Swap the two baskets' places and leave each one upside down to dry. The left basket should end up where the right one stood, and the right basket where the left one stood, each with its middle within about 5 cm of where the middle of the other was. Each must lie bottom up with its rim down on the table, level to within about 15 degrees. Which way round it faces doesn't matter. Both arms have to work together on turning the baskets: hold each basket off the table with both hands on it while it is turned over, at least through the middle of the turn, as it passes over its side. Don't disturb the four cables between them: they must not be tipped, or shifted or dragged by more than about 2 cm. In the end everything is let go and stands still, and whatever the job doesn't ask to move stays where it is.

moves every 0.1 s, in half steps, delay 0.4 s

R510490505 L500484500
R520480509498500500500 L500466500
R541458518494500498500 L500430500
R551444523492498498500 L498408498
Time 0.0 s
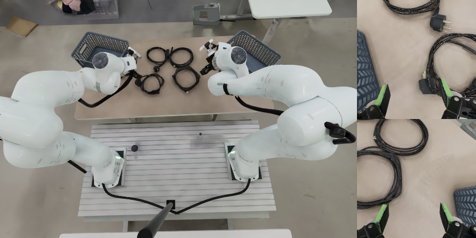C568 R541717424478584550576483562083e597611299 L434725418516587546585512449083e392611296

R559450525492498498500 L491420510498490498500
R555466523492498500500 L483446519496480498500
R551484525492498500500 L476474535494474498500
R551486527492498500500 L474478541494470498500
R551492527492498500500 L472486543494466498500
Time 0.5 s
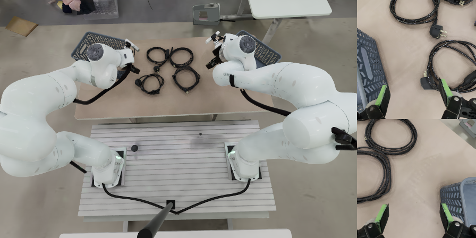C568 R552707429479586547576484563083e601612297 L433708419515587547587511452083e390611289

R551494527492498498500 L472492543494464498500
R551494527492498498500 L472494545494464496500
R551494529494500500500 L468492546494464496500
R553496527494500500500 L468494546494464498500
R555498525494498498500 L470494546494464498500
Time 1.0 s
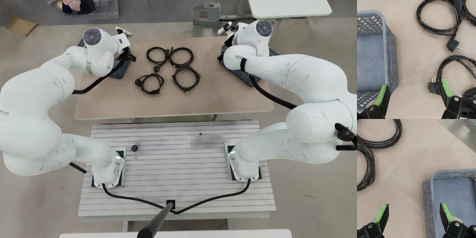C568 R565704435480589541575487565083e603612298 L427704428506589545597506475083e393611291

R553498527492498498500 L469494548494462498500
R551498529492498500500 L468496546494462496500
R551498529492498500500 L470496546494464496500
R553496527494498500500 L470496546494464496500
R553496525494500498500 L467494548494462498500
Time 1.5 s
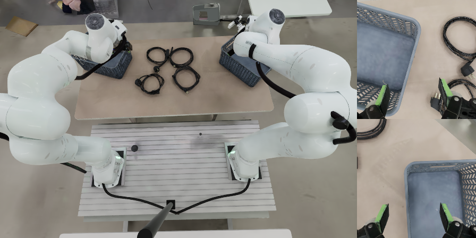C568 R581703442481592536575490566083e603612305 L417702441494591540599501513083e396611303

R553498527492500498500 L469494548494462498500
R551498529492498500500 L469496548494464498500
R553498529492498500500 L467496548494464496500
R553498527492498500500 L465496550494464496500
R551498527492498498500 L467496550494464496500
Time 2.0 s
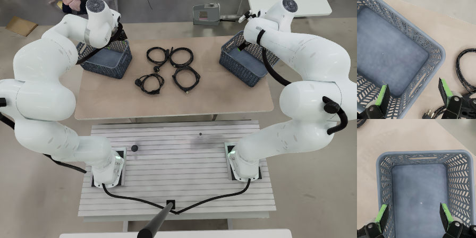C568 R595703448483594530574493567083e602612313 L408701453485594532588498547083e396614318

R553498529492498498500 L467498550494462496500
R553500527492500500500 L467498550494462496500
R547498524494500500500 L470496546494466498500
R543498522494498500500 L476496541494472498500
R521498513 L489496523496484498500
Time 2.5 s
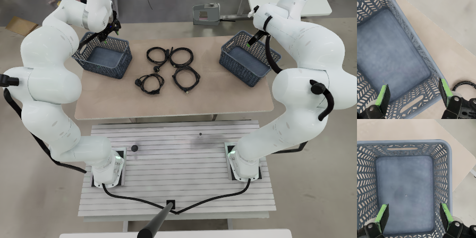C568 R609703455484596523573496568082e600614324 L399701465481596521567497574083e395620333

R519500513496498500500 L489498519496486498500
R521500513 L487496519498482498500
R527500513496500500500 L485498525496482498500
R520498509 L491500520498488498500
R512498507 L493498514498492498500
